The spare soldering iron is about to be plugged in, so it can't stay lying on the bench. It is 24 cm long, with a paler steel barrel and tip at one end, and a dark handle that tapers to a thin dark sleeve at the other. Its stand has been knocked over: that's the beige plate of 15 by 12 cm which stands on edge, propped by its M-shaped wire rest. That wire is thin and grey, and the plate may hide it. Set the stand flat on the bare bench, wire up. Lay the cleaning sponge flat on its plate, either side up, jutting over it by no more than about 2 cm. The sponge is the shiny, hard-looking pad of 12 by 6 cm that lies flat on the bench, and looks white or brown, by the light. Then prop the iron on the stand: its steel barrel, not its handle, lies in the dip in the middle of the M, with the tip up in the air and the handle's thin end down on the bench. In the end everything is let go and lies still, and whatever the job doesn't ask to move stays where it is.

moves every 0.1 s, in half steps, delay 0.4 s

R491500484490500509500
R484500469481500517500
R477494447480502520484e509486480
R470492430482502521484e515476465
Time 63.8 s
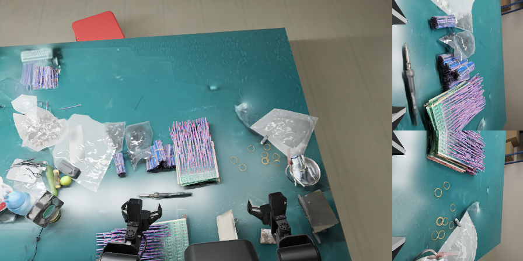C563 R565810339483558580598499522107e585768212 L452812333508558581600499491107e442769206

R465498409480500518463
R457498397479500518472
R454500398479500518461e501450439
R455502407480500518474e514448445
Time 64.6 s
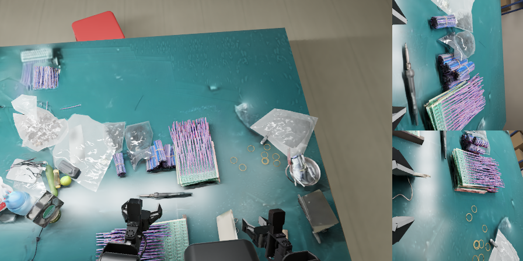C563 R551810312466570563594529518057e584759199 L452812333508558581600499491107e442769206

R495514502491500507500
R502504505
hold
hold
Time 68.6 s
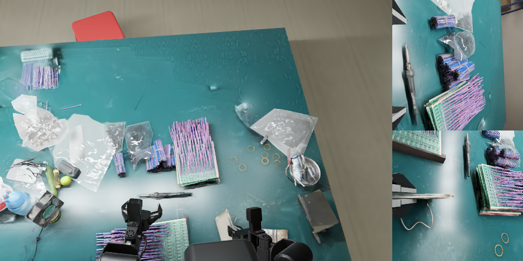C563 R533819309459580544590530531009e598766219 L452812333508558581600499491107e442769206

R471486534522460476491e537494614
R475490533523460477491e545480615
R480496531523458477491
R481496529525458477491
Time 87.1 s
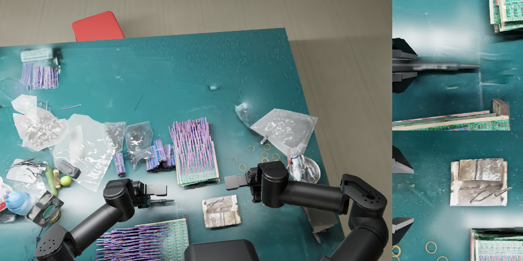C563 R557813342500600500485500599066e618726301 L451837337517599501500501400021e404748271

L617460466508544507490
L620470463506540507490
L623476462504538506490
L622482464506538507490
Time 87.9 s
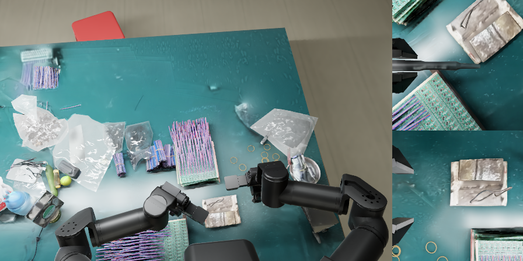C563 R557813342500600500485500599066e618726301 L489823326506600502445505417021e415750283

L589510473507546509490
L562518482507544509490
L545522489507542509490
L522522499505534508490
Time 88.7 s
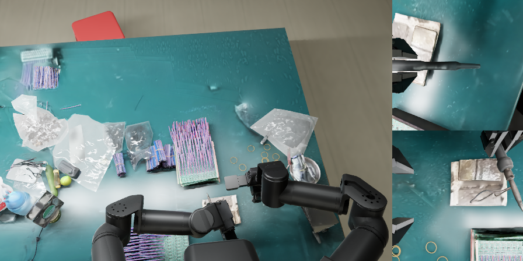C563 R557813342500600500485500599066e618726301 L525826314498600509406501466021e443753297

L501498504
L501498504
hold
hold
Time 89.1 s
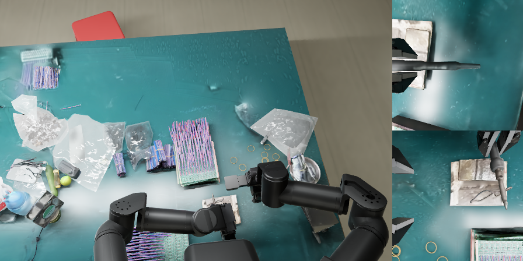C563 R557813342500600500485500599066e618726301 L525828314497599510404500473021e444752298

hold
L500510500
L500518500
L501520496
L503518492
L502518494
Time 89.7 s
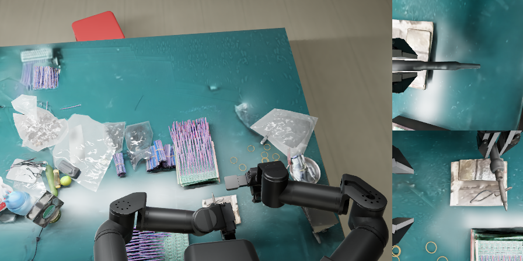C563 R557813342500600500485500599066e618726301 L525828315497599511404500473021e444752298

L502518494
L502518494
L502512494
L500506494499500502520
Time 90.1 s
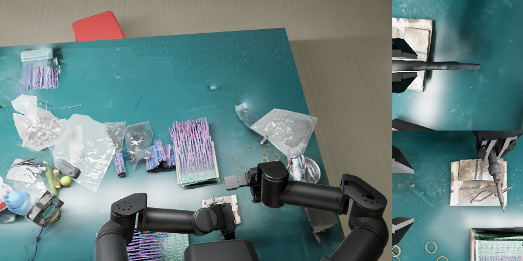C563 R557813342500600500485500599066e618726301 L525831315497599511404500473021e445753297

L500502494500500500520e501510492
L499502496500500500517e499510491
L500504494498500499506
L501502496
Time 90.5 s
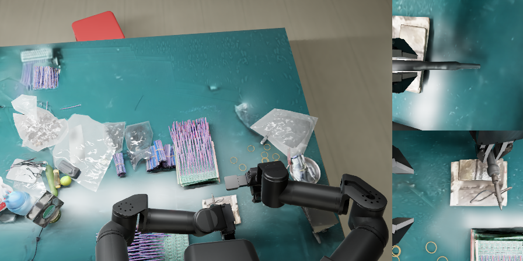C563 R557813342500600500485500599066e618726301 L525833315497599511404500473023e446754297

hold
hold
hold
hold
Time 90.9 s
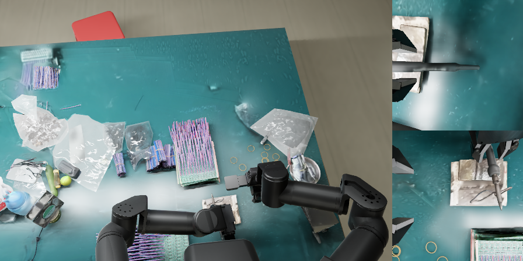C563 R557813342500600500485500599066e618726301 L525833315497599511404500473039e446754296

hold
hold
hold
L499462497500500500507
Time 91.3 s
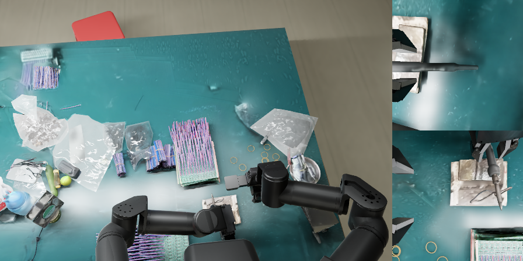C563 R557813342500600500485500599066e618726301 L525834314497599510404500473039e445754296

L499426496500500500507
L506404500503500499509
L506402502503500499506
L504440501
L502478505
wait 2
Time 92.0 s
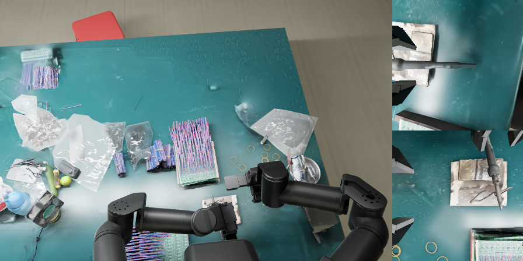C563 R557813342500600500485500599066e618726301 L525818312496599510404499473049e443752298

hold
hold
hold
hold
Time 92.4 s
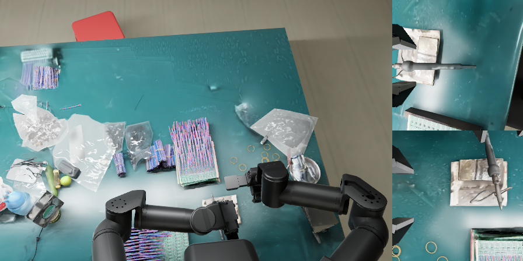C563 R557813342500600500485500599066e618726301 L526815313497599511404500473049e443750299

hold
hold
hold
hold
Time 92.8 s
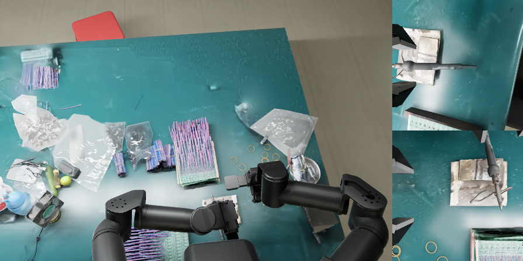C563 R557813342500600500485500599066e618726301 L526815313497599511404500473049e443750299

hold
hold
hold
hold
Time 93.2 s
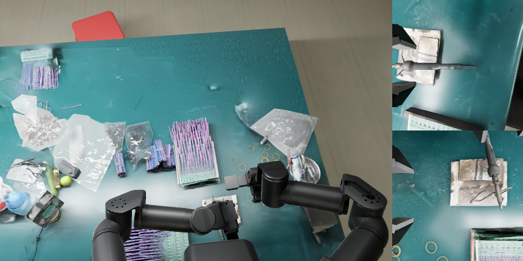C563 R557813342500600500485500599066e618726301 L526815313497599511404500473049e443750299

done
